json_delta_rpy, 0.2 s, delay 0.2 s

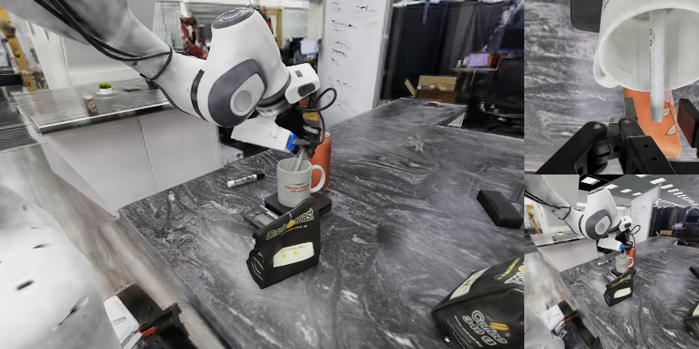R 537 -36 145, 58 0 -82, -1 100 -1, 39. Camera 9 -376 397, 66 60 -45, 65 -76 -4

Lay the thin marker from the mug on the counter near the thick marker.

{"arm": {"position": {"x": 1.0, "y": -0.5, "z": 0.1}, "rotation": {"roll": 0.0, "pitch": -0.1, "yaw": -0.4}, "grip": 0.19}}
